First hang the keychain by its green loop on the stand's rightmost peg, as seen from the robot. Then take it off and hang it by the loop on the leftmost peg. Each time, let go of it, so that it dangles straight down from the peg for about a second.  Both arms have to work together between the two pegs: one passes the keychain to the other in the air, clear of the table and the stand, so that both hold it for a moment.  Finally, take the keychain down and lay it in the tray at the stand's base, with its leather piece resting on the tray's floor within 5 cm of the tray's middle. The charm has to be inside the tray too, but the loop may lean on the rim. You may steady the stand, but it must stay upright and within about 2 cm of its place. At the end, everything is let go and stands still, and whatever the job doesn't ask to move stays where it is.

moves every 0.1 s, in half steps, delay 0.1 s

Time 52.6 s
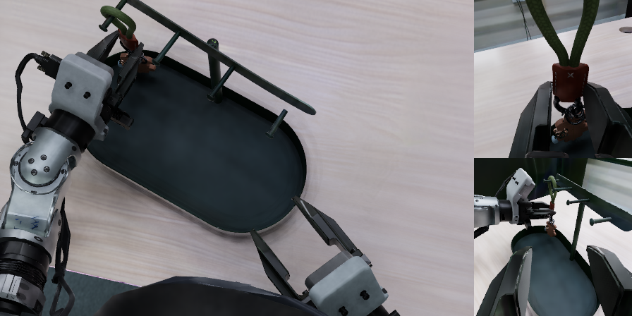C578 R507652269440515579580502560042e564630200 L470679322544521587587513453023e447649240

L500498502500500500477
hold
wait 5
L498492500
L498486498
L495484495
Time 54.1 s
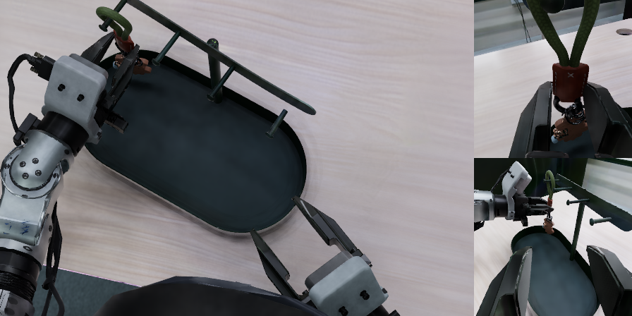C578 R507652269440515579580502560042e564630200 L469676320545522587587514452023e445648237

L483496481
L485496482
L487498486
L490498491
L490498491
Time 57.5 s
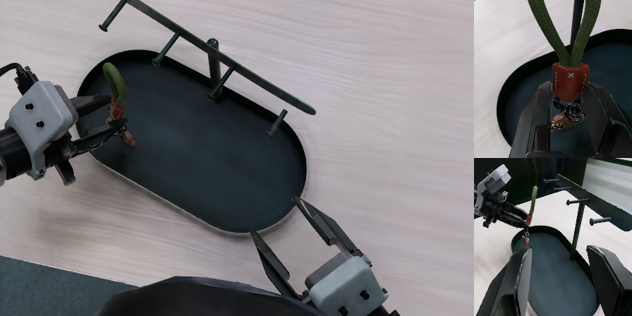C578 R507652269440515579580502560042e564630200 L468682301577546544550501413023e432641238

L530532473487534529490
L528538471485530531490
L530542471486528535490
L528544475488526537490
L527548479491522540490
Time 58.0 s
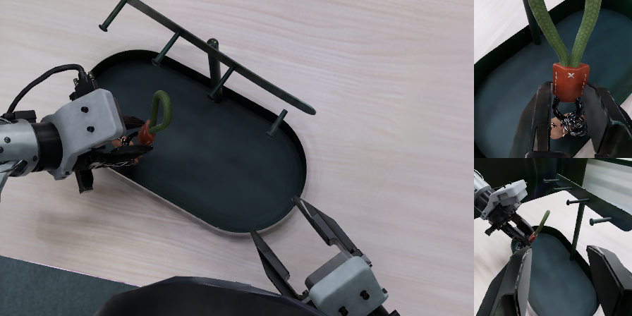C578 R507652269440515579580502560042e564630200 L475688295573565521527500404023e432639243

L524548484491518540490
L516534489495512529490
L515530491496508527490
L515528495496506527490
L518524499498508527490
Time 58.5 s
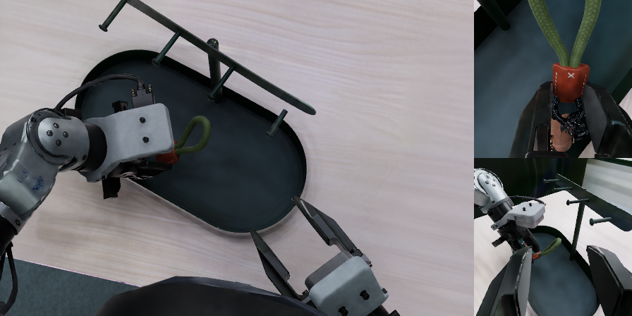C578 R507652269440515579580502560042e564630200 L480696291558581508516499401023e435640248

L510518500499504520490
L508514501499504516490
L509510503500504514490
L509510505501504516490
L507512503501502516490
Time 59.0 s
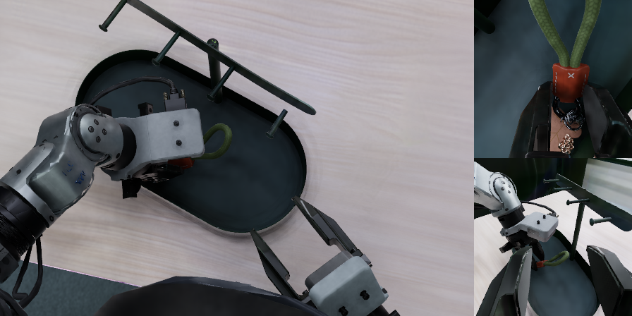C578 R507652269440515579580502560042e564630200 L482700290547588504512499401023e439641252

L509512505500502514490
L507512505500502514490
L505510505502502514490
L501504506502502510490
L501500506
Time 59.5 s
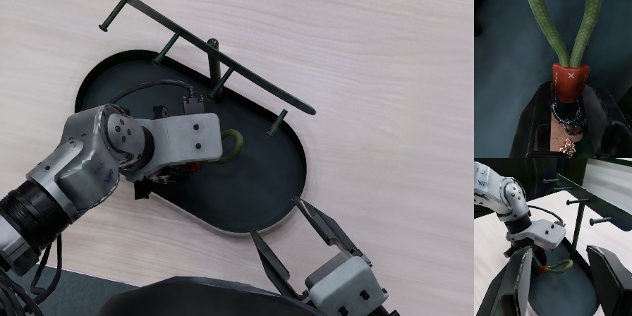C578 R507652269440515579580502560042e564630200 L484702290539592502510498401023e442642254

L501498508
L501498508
L501498508
L501498506
hold
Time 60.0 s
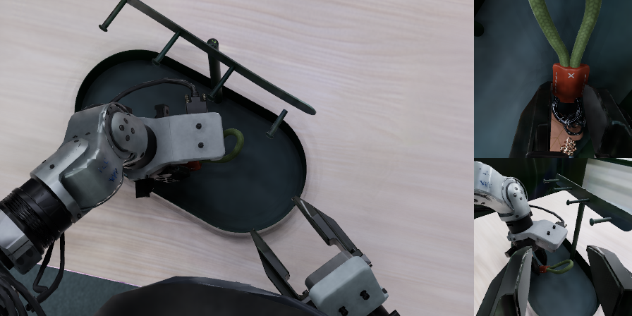C578 R507652269440515579580502560042e564630200 L484702290538593503510499400023e443642254

hold
hold
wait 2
L500500500500500500522
L500500500500500500522
L500500500500500500518
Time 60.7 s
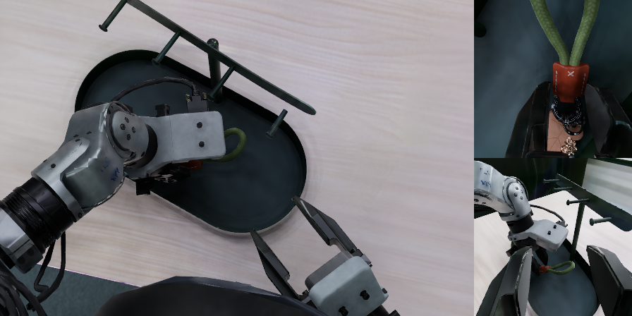C578 R507652269440515579580502560042e564630200 L484702291538593503510500400034e443642254

hold
hold
hold
hold
hold
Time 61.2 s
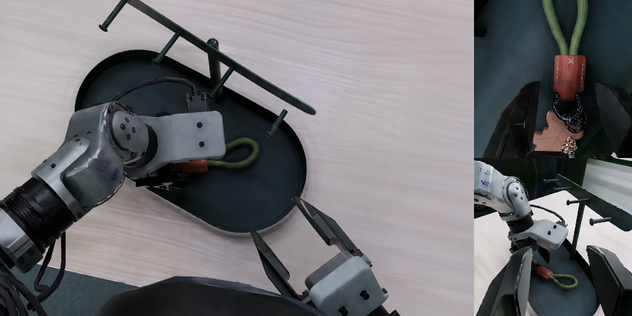C578 R507652269440515579580502560042e564630200 L484702291538593503510500400044e442641254

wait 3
L479464493502500489500
L455430487503500479500
L442404494505500467500
L446396503505500459500
L439396510507500456500
L434398515509500456500
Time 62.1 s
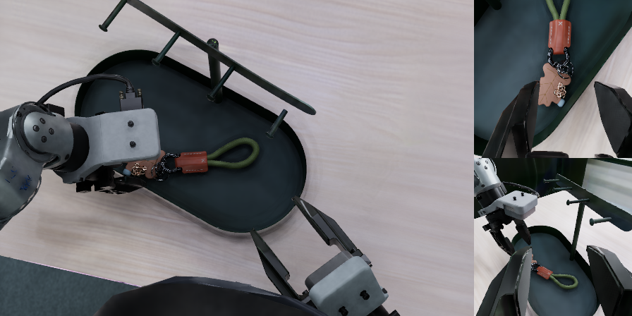C578 R507652269440515579580502560042e564630200 L471689288551586503510498401044e429635247

L458428517509500468500
L482460515507498483500
L497482509503498493500
L494492503
L494494501
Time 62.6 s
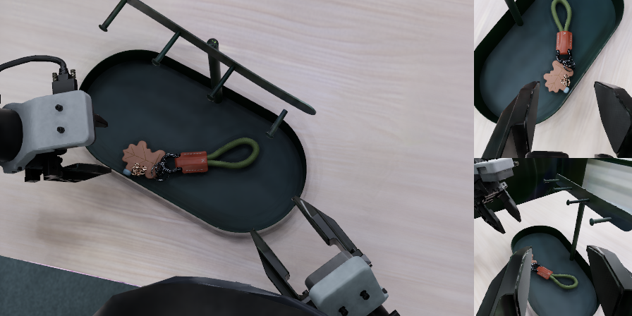C578 R507652269440515579580502560042e564630200 L465679290564576506510500400044e424630243

L494494503
L496496503
hold
hold
hold
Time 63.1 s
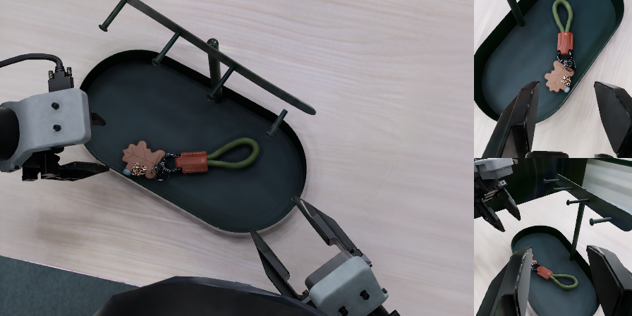C578 R507652269440515579580502560042e564630200 L464678290565576506510500401044e424630243

hold
hold
hold
hold
hold
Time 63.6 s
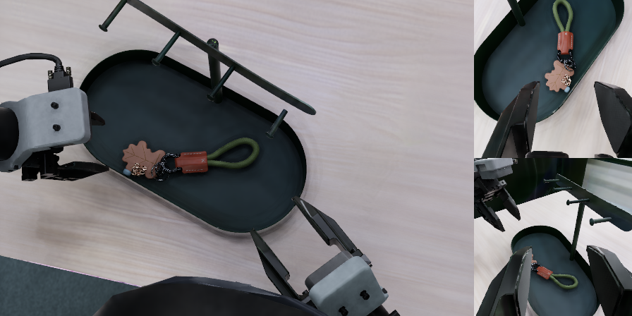C578 R507652269440515579580502560042e564630200 L464678290565576506511500401044e424630243

hold
hold
hold
hold
hold
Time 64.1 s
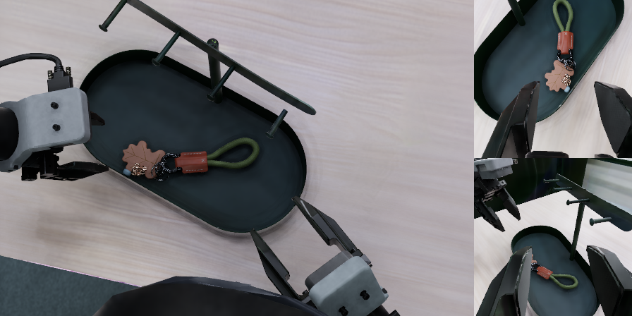C578 R507652269440515579580502560042e564630200 L464678290565576506511500401044e424630243

done
